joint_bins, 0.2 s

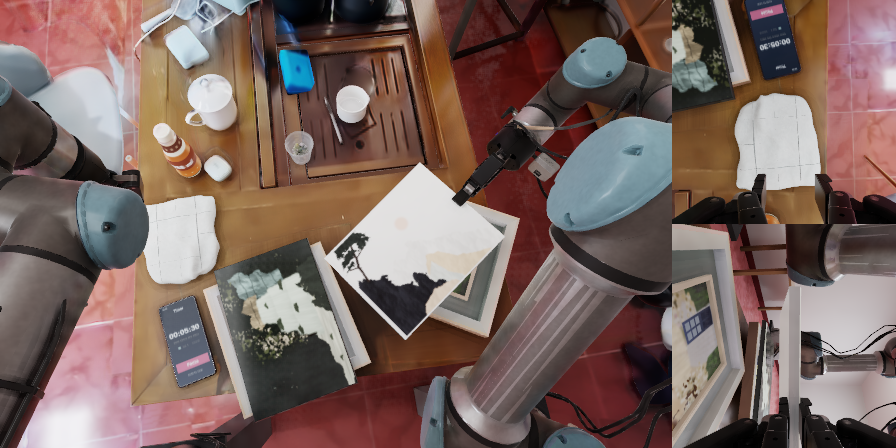R joints 62 -50 85 -42 -65 -86, 439 -262 150, -59 80 -12, -6 10 99, 11. L joints 75 -93 108 -105 -90 -15, 473 318 232, 1 0 -100, 0 100 0, 43. Camera 201 0 851, 30 -4 -95, -13 -99 0

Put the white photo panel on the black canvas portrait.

152 138 107 137 124 129 0 128 128 128 128 128 128 128
